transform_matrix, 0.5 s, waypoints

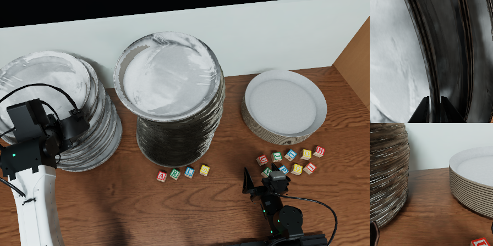R 243 -235 176, 99 6 -8, 6 -100 -6, 92. L 385 369 318, 60 32 -74, -67 -31 -68, 12. Camera 54 11 912, 46 -3 -89, -10 -99 -2
right matrix: 0.081 0.059 0.995 0.243 -0.060 -0.996 0.064 -0.235 0.995 -0.065 -0.077 0.176; gripper: 0.092
left matrix: 0.443 -0.668 0.598 0.385 -0.896 -0.308 0.319 0.369 -0.029 -0.677 -0.735 0.318; gripper: 0.012

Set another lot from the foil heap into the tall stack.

right matrix: 0.080 0.059 0.995 0.243 -0.060 -0.996 0.064 -0.235 0.995 -0.065 -0.076 0.176
left matrix: 0.442 -0.667 0.599 0.383 -0.896 -0.309 0.318 0.365 -0.027 -0.678 -0.734 0.341; gripper: 0.000
